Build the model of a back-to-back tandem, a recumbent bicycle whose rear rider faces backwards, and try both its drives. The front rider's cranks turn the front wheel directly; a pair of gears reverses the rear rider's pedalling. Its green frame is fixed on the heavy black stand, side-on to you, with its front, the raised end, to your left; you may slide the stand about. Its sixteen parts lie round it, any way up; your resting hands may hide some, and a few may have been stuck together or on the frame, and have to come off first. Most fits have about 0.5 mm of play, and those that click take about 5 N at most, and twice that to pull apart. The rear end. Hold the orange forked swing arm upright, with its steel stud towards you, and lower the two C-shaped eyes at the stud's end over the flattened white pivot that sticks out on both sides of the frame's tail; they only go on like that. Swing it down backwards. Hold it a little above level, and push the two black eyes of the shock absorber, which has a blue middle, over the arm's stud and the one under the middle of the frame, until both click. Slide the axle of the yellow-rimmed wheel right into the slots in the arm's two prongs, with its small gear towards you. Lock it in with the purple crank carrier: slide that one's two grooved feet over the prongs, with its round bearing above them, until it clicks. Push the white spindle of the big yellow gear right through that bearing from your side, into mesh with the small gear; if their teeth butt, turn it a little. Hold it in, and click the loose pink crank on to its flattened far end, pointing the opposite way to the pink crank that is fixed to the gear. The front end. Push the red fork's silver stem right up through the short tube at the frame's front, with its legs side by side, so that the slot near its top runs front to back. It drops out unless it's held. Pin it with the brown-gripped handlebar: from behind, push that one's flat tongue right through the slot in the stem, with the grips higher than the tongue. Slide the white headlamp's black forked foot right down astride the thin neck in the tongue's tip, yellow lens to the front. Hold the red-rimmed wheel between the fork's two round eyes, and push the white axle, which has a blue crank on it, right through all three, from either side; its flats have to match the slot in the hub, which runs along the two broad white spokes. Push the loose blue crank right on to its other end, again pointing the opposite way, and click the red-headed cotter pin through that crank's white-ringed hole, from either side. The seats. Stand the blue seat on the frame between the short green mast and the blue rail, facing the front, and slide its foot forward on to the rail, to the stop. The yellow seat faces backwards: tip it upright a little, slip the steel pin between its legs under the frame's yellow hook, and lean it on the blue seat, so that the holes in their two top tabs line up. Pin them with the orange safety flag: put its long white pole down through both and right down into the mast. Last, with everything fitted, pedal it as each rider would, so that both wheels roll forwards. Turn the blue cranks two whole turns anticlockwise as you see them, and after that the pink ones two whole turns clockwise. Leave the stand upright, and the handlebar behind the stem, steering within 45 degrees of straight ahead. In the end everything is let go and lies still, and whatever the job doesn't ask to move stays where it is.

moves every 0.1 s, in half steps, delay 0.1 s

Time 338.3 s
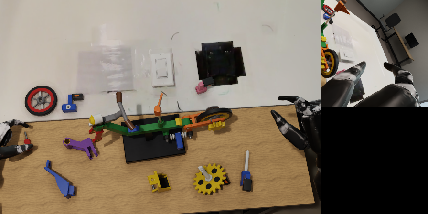C569 R563699328423517561528422556028e630727244 L409768332574564522472500596050e396739237

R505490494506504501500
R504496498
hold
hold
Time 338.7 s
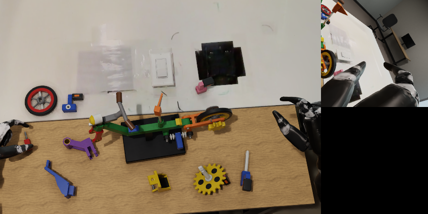C569 R564698327424515563529420553028e630727244 L409768332574564522472500596050e396738238

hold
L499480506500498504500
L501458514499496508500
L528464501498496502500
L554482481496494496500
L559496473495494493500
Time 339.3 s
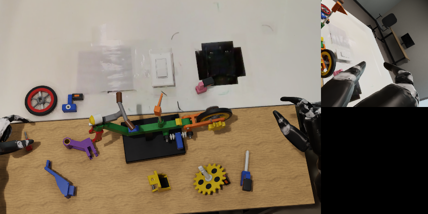C569 R564698327424515563529420553028e630727244 L413762333571566523468501595050e396739236

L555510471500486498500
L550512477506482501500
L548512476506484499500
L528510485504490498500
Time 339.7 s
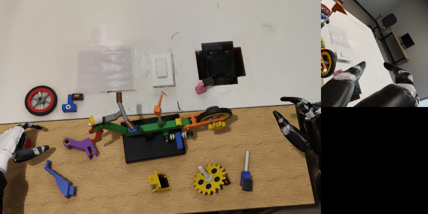C569 R564698327424515563529420553028e630727244 L422764329569566530460501592050e399744231

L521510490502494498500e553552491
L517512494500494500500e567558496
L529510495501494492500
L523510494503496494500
